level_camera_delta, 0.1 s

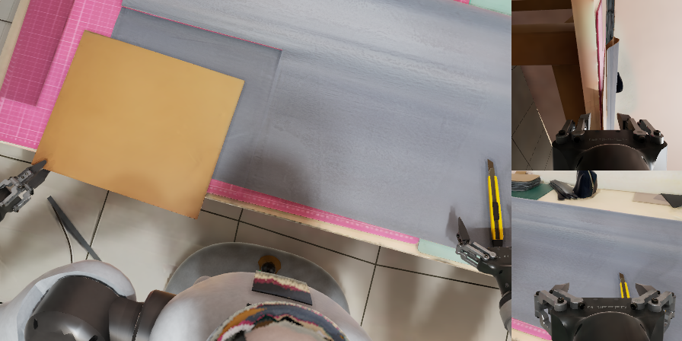R 416 1077 100, -2 59 81, 100 0 2, 102. L -429 1202 213, 71 7 70, 5 -100 5, 42. Camera 1211, 0 99 17, 100 0 0

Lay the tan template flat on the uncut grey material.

L502501505500502500499
